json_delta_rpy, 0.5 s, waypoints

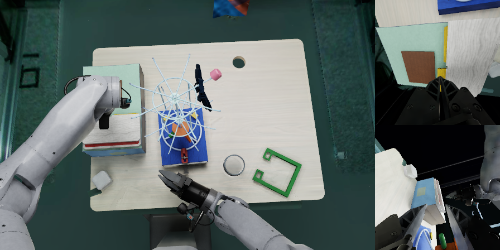R 244 37 127, 54 84 -1, 23 -13 96, 39. L 451 210 168, 14 19 -97, -99 0 -14, 0. Camera 149 -38 1163, 23 -1 -97, -5 -100 0

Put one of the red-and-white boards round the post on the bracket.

{"right": {"position": {"x": 16.4, "y": 25.2, "z": 0.5}, "rotation": {"roll": -2.4, "pitch": -4.9, "yaw": 2.7}, "grip": 0.49}, "left": {"position": {"x": 7.7, "y": -2.3, "z": -3.8}, "rotation": {"roll": 1.4, "pitch": 0.3, "yaw": -0.5}}}
